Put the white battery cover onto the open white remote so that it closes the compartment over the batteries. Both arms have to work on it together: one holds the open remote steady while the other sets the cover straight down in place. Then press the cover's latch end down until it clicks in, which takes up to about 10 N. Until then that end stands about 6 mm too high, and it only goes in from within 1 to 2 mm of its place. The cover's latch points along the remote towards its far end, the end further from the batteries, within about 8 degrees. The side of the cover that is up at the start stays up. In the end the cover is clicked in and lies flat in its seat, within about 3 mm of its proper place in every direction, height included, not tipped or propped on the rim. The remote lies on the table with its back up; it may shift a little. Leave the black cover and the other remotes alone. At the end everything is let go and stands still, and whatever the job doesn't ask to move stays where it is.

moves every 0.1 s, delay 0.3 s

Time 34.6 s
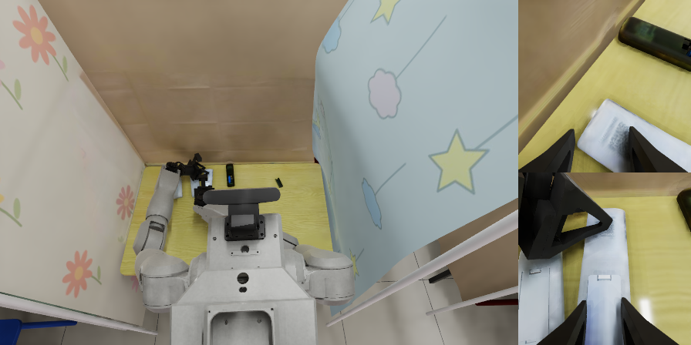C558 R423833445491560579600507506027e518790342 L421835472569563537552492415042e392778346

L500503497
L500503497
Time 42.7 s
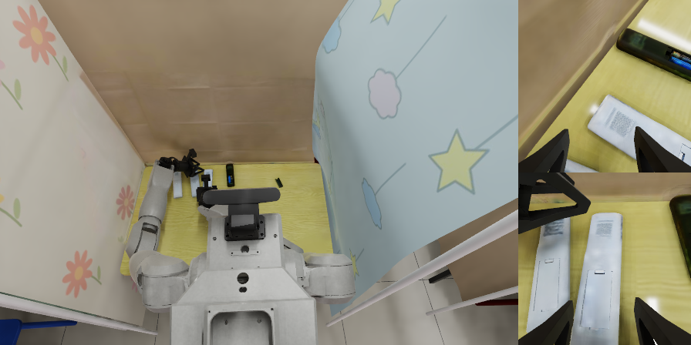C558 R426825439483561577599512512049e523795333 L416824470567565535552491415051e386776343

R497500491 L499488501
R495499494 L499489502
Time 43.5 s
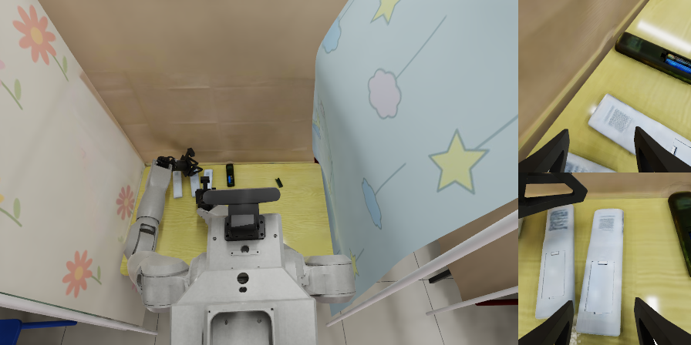C558 R426823436484561577599512512049e521796328 L415821469568564535552491415051e384776342

L500498501
hold
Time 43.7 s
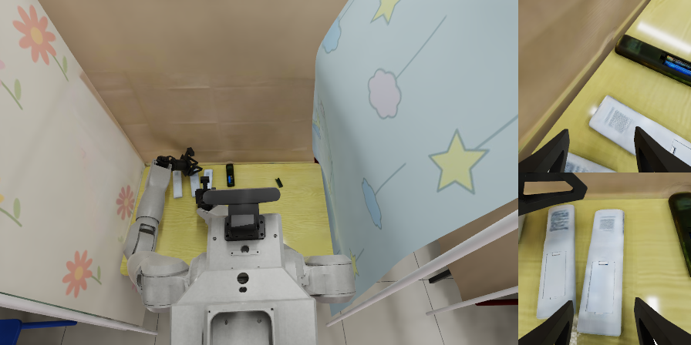C558 R426823436484561578599512512049e521796328 L415820469568564535552491415051e384776342

hold
hold
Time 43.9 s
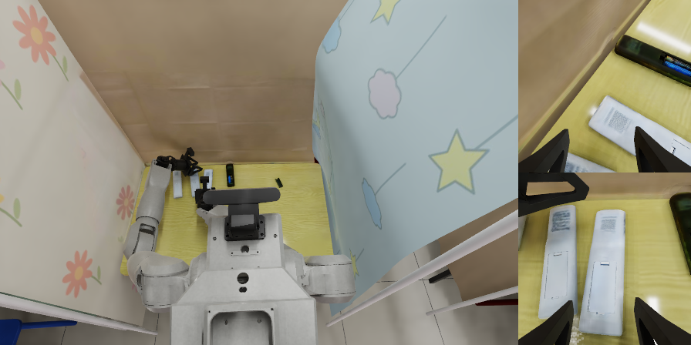C558 R426823436483561578599512512049e521796328 L415820469568564535552491415051e384776342

hold
hold
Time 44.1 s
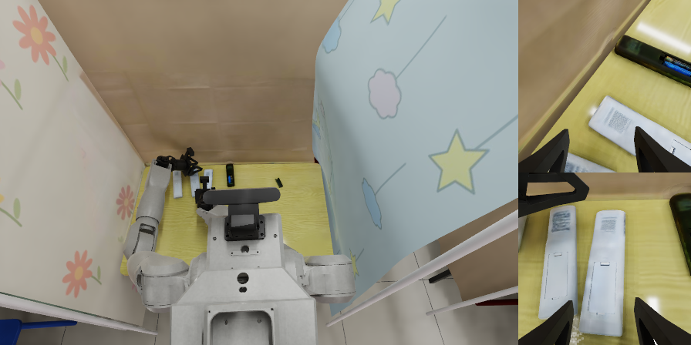C558 R426823436483561578599512512049e521796328 L415820469568564535552491415051e384776342

hold
hold
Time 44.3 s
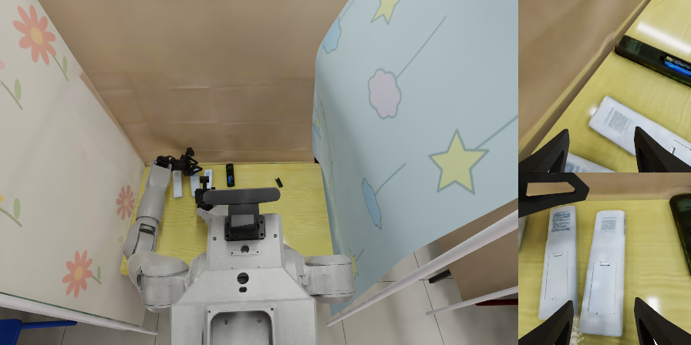C558 R426823436483561578599512512049e521796328 L415820469568564535552491415051e384776342

hold
hold
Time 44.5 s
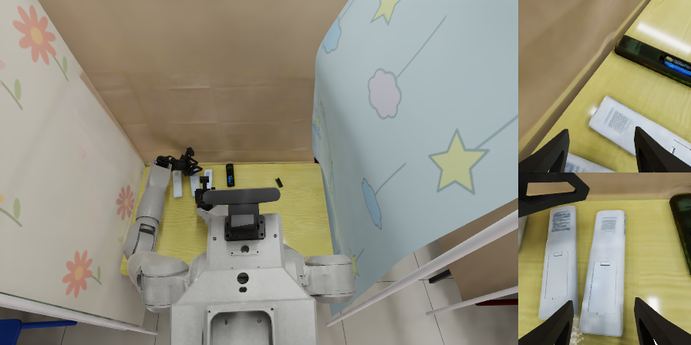C558 R426823436483561578599512512049e521796328 L415820469568564535552491415051e384776342

hold
hold
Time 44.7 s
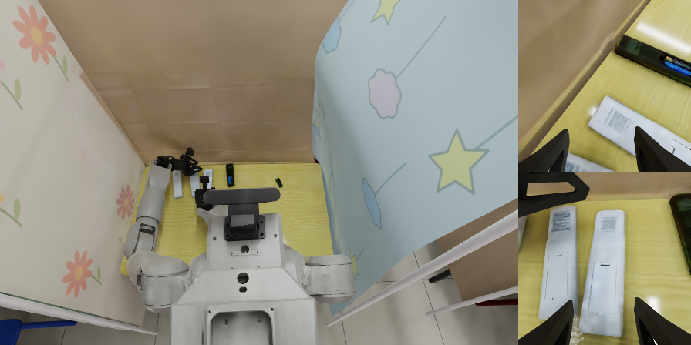C558 R426823436483561578599512512049e521796328 L415820469568564535552491415051e384775342

hold
hold
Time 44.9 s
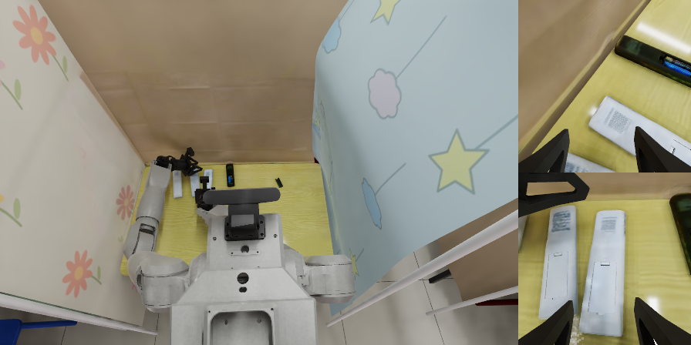C558 R426823436483561578599512512049e521796328 L415820469568564535552491415051e384775342

done
